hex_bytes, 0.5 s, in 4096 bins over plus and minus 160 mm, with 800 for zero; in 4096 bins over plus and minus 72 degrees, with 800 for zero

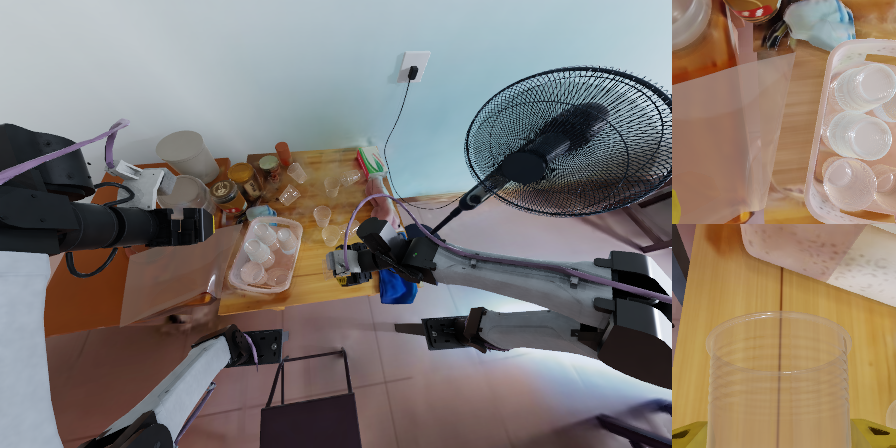R 26 537 141, -70 71 1, -16 -17 97, 53. L -301 351 173, -2 89 46, 100 -1 6, 93. Camera 638, 3 89 46, 100 -3 0

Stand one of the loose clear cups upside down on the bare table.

91F83B75E8674C05267CA800800800800800800014
